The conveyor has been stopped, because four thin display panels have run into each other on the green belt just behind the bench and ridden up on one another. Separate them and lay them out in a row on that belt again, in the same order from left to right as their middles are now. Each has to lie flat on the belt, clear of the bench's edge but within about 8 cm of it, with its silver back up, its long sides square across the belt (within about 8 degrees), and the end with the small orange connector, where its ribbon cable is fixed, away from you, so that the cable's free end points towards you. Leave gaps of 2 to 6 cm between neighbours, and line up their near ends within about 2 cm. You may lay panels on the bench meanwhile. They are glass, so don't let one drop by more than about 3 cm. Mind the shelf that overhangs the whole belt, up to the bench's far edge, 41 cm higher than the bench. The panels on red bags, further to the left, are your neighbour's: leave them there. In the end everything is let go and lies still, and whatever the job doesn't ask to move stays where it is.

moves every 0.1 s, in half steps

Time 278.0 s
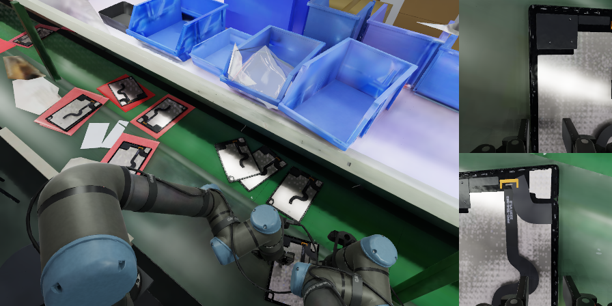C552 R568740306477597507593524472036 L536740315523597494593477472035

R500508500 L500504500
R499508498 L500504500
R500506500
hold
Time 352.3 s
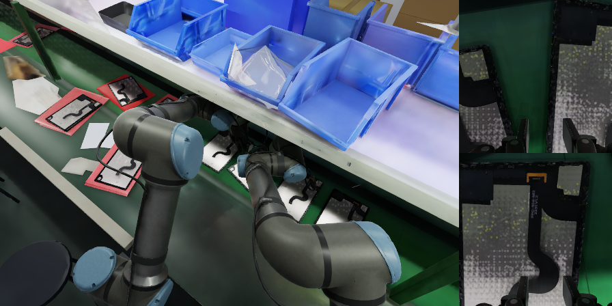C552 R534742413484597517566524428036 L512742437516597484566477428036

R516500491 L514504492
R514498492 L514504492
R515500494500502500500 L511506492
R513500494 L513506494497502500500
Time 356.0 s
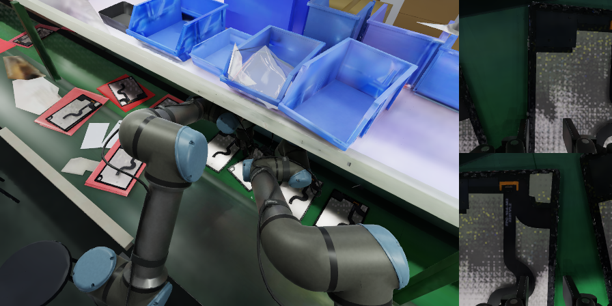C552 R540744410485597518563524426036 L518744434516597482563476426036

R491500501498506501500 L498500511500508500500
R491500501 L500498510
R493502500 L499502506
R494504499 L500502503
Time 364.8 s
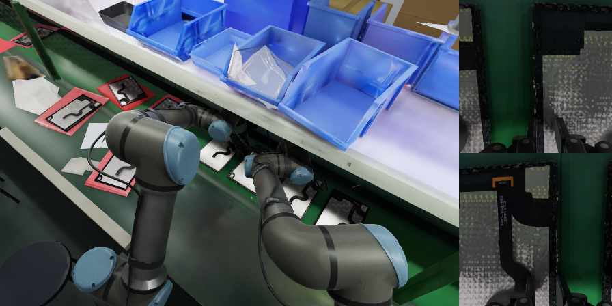C552 R539744409482597513578523442023 L512743429519597487578477442021

R493500505 L507506495
R493500505 L507506495
R495500503 L508506494
R495498503 L508504494
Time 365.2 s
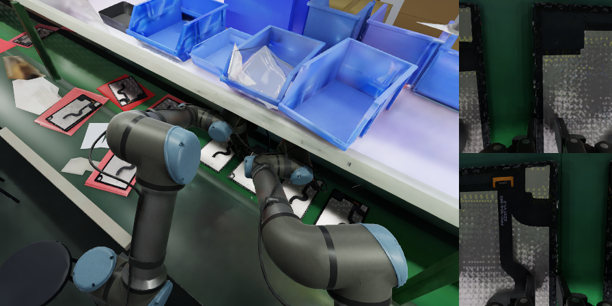C552 R539745409482597513578523442023 L512744429519597487578477442021

R495500503 L507504493
R495500503 L507506493
R493502505 L508506494
R493500505 L507506495
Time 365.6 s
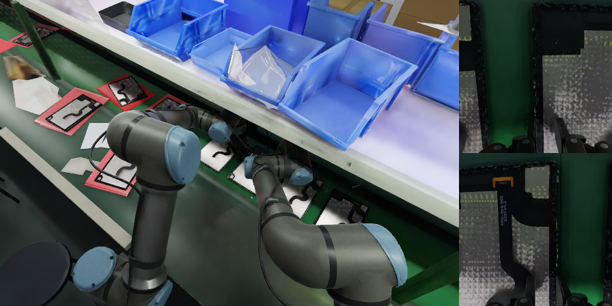C552 R539746409482597513578523442023 L512745428519597487578477442021

R493500505 L508504494
R493498505 L508502494
R493498505 L508502494
R493496505 L508502494
R494496502 L507500493
R493494505 L508500494
R493494505 L508500494
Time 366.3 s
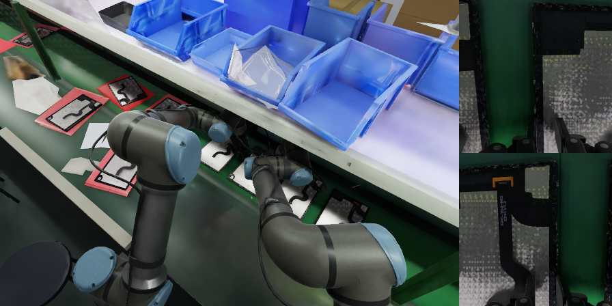C552 R539747409481597513578523442023 L512745428519597486578477442021

R493492505 L507498495
R493494505 L507500495
R493494505 L508500494
R493492505 L507498495
R493492505501500502514 L507498495499500498515
R493492505501500502514 L507498495499500498515
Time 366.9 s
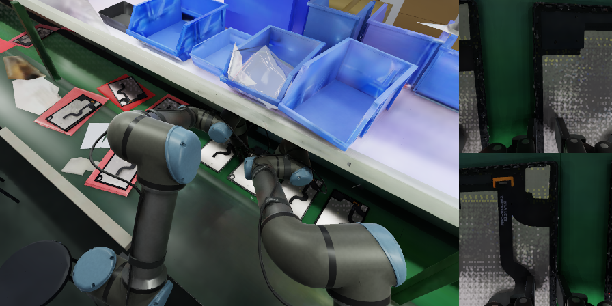C552 R539746409481597513578523442030 L513745428519597486578477442027

R493492505501500502513 L507498495499500498514
R501494502
R501480502 L502484499
R503466500 L500468500
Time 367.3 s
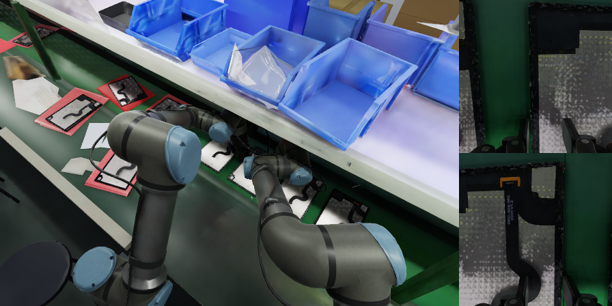C552 R538745409481597513578523442037 L513744428519597486578476442036

R503470500 L501470502
R503484500 L501484502
R503494500 L501496502
R503494500 L501496502
R503494500
R503496500
R503496500
R503496500
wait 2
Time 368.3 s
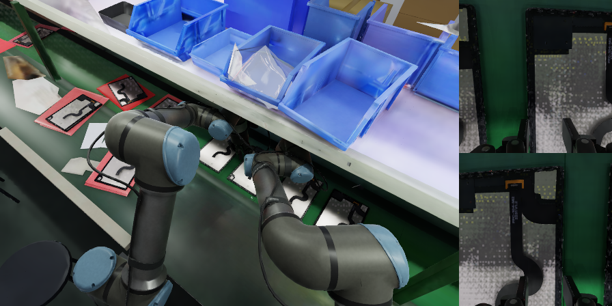C552 R539742409481597513578523442037 L513742428519597486578476442036

hold
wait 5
R502490499 L498494501
R503480498 L497488502
R498482487500500500540 L489490495501500502540
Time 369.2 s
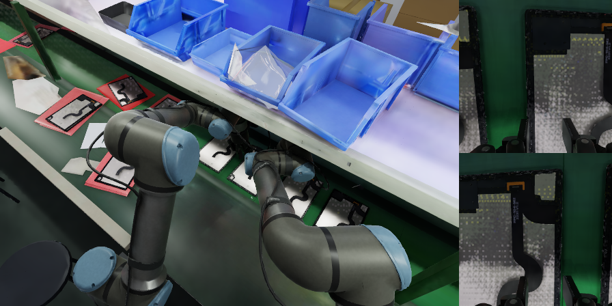C552 R539740409481597513578523442037 L513740428519597486578476442036

R493494476502500499540 L482496485501500502540
R490502468502500499540 L477500477503500500540
R490502468502500499537 L477500477502500499539
R490500468499500498525 L477502477502500499526
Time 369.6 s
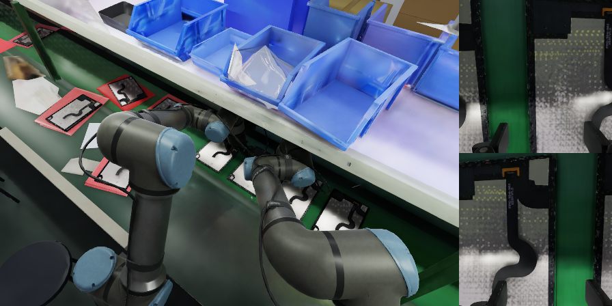C552 R538739404481597514578524442082 L510740424519597487578477442080

R490502468499500498512 L478502479500500500514
R490502468 L478502476
R492502471 L481500479
R494500470502500499500 L480500482502500499500
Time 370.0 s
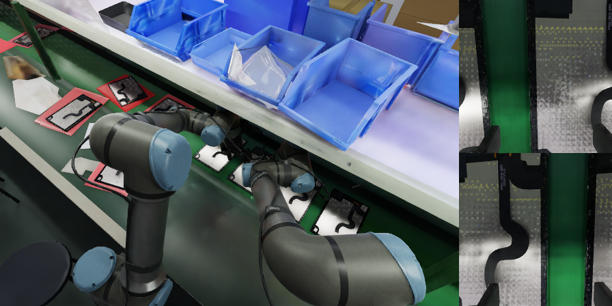C552 R536739398482597514578523442088 L506740420519597487578477442087

R496500471 L481500484
R497500468502500496500 L480500482504500499500
R497498468 L479498481
R497498465 L477498482
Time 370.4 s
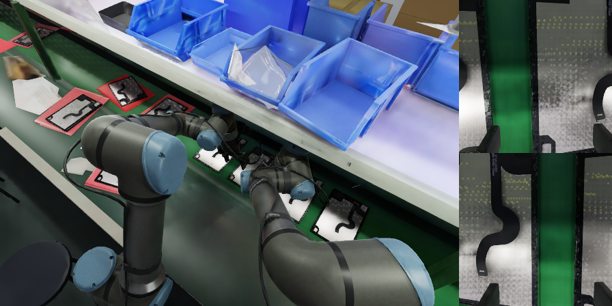C552 R536739392483597515579522443088 L503739417519598489578478441087

R499498467502502499500 L477498482
R499500467 L480500482502498499500
R498500470500500497500 L481500484
R501500470 L481500484
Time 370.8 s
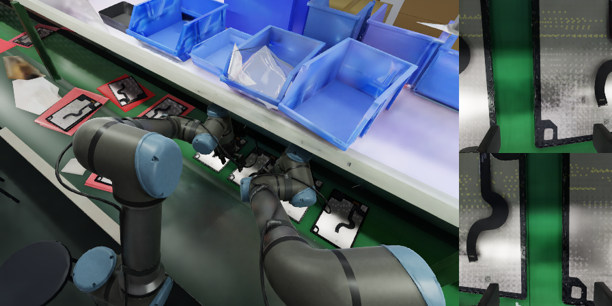C552 R536738387484597516579522442088 L500739413520598490578478442087

R501498470502500496500 L481498484503500500500
R501498467 L481496484
R501496467 L481496484504500499500
R503496469500500497500 L480496485
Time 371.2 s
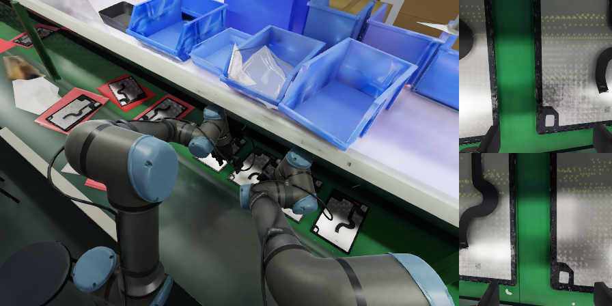C552 R537737381485598517579522442088 L497738411520598492578479441087

R504496468 L480498482
R503498466502500496500 L481496484502500499500
R503498469 L482498485
R504496470 L484496487504500499500
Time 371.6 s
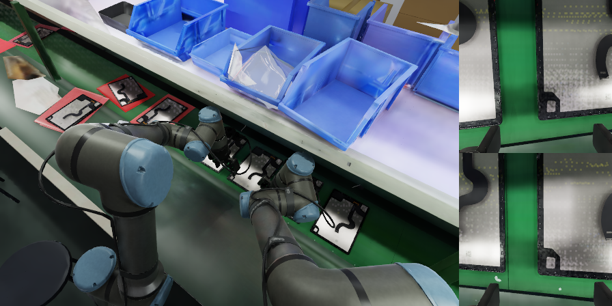C552 R538736375487598518579521443088 L494737408521598494578480441087

R505494472500500497500 L484494487
R507494468 L482494485
R507494468502500496500 L481494487502500499500
R507494468 L481494487
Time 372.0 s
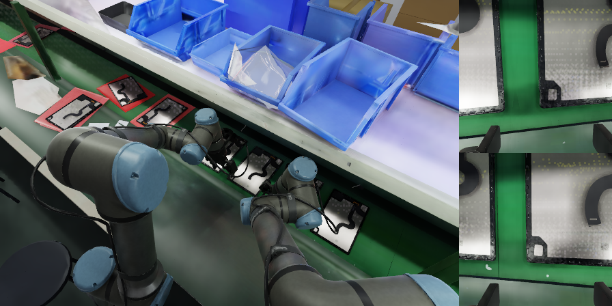C552 R539735370488598518579520443088 L491736405521598495578481441087

R507494468502500496500 L481492487503498498500
R505494469 L484494487
R506496471 L484496487503500500500
R505494472500502497500 L485494489503500500500
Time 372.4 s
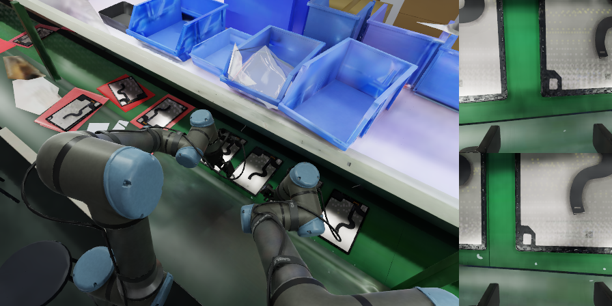C552 R540734364490598519580519443088 L488734403521598497578481441087

R508492470 L484492487
R510490469502502496500 L484490487503498498500
R508492470 L485492489
R511492470502500496500 L484492487504500499500
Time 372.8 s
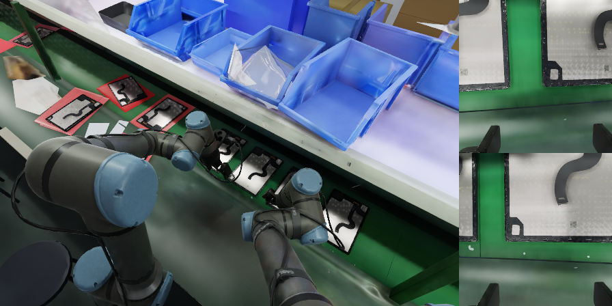C552 R542732359492598520580519442088 L485732401522598499578482441087

R509492471 L485492489
R511490470502500496500 L482490488
R508492473 L484492492502500499500
R510490473 L485492489
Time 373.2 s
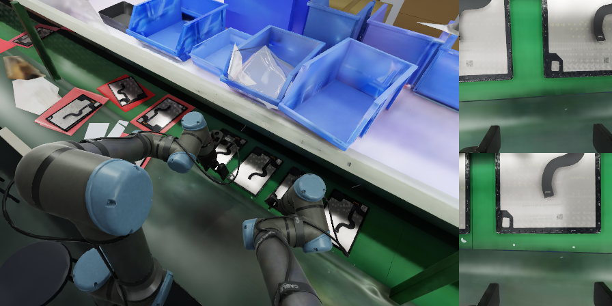C552 R543730354493598521580518442088 L483730399522597501578483440087

R509490474500500497500 L488490489504500499500
R511488470 L485488489
R511490470501500494500 L483488490
R510490469 L483488490502498499500
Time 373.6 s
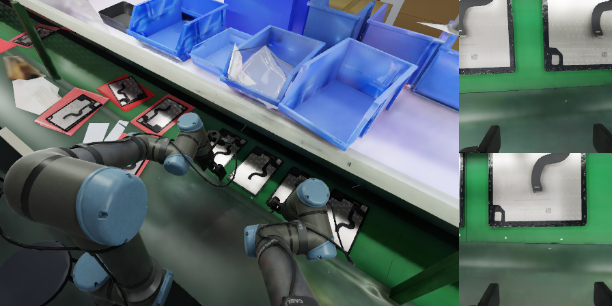C552 R545727349495597522580517443088 L480728397522597503578484440087

R511490470 L485490489
R509488471500500497500 L485490489503498498500
R510490473 L487490492
R510490473502500496500 L487488492
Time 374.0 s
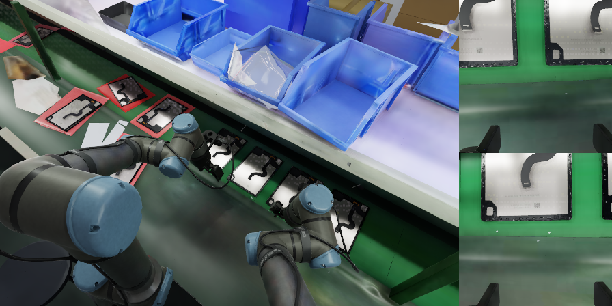C552 R547725344497597522580516443088 L478726395523597505579484440087

R510490473 L487488492503500500500
R513486474502500496500 L486486490
R513486474 L486486490
R514486471 L486486490502500499500
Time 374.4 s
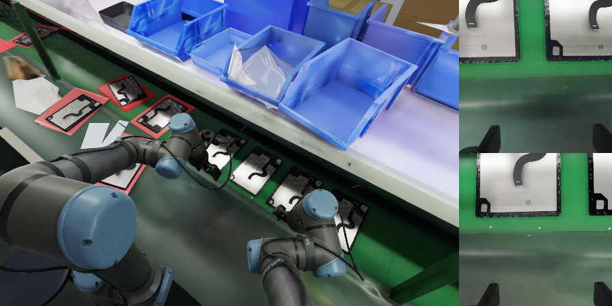C552 R549722340498597524581515443088 L476723394523597506579485440087

R512488472500502497500 L486488490
R512488472 L486488490504500499500
R512490475502502496500 L487488492
R523468449503500493500 L477468485507498500500
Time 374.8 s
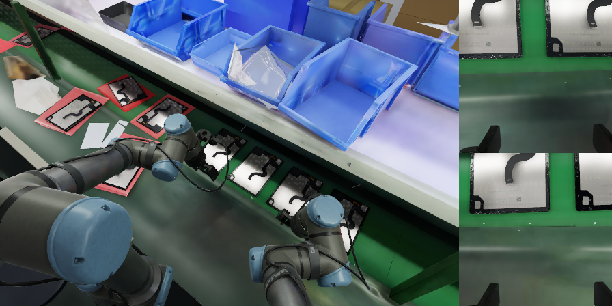C552 R551719335500597525580514442088 L474720392524597509579486440087

R539448424503500490500 L465448478509498499500
R549428407505500489500 L457430474510498498500
R551428410506502491500 L458428476510500498500
R551424413506502491500 L461424479510500498500
